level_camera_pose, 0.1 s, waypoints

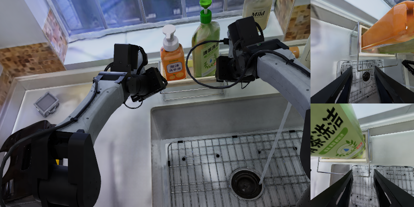R 112 633 554, -24 81 54, 97 25 5, 48. L -94 639 541, 38 75 55, 88 -48 5, 49. Camera 772, -13 80 59, 99 16 0
R528658388476581554597525505048 L476660385538575555588452505049

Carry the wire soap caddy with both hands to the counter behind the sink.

R530645385479578559597523504049 L475643383538569561587451501049
